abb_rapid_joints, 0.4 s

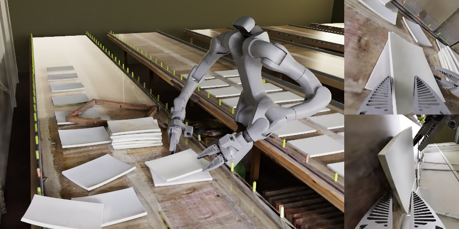R joints -62 -50 -54 -100 -60 17 -8, 422 76 38, 42 85 -31, 13 28 95, 47. L joints 125 20 -31 -134 -65 46 -8, 336 265 55, 70 -38 -61, 4 -83 56, 61. Camera 998 1694 875, -32 -88 -34, -94 34 0
T_ROB_R: MoveAbsJ [-61.9,-49.9,-54.1,-99.6,-60.2,16.5,-7.8], vmax, fine, tool0;
T_ROB_R: g_MoveTo 46.7;
T_ROB_L: MoveAbsJ [124.7,20.2,-30.7,-133.6,-64.7,45.8,-7.5], vmax, fine, tool0;
T_ROB_L: g_MoveTo 60.9;

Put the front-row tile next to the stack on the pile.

T_ROB_R: MoveAbsJ [-60.7,-48.0,-54.5,-98.5,-60.3,16.6,-6.7], vmax, fine, tool0;
T_ROB_R: g_MoveTo 2.0;
T_ROB_L: MoveAbsJ [124.7,20.3,-30.7,-133.6,-64.7,45.7,-7.5], vmax, fine, tool0;
T_ROB_L: g_MoveTo 60.3;
